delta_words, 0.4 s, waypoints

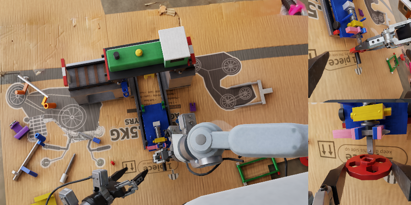R 27 1155 133, -35 94 -5, 92 35 16, 60. L -51 1093 99, 64 44 62, 64 -76 -13, 101. Camera 1206, 0 96 27, 100 0 0

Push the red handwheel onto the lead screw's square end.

R right 1 down 2 tipnear 1 ccw 2 tipleft 1 close 41 L right 0 open 1
